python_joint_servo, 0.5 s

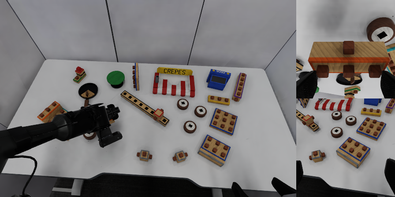R joints 2 -1 -26 11 64 -5, 103 -263 227, 82 21 -53, 19 -98 -10, 99. L joints -39 93 -53 42 49 84, 313 194 113, 44 26 -86, -52 86 0, 77. Camera 20 -8 695, 56 4 -83, 7 -100 0
right.servo_j([0.037, -0.015, -0.451, 0.191, 1.125, -0.095])
right.gripper.move(0.099)
left.servo_j([-0.680, 1.624, -0.921, 0.727, 0.861, 1.466])
left.gripper.move(0.077)

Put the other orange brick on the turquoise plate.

left.servo_j([-0.494, 1.562, -0.883, 0.702, 0.925, 1.392])
left.gripper.move(0.036)
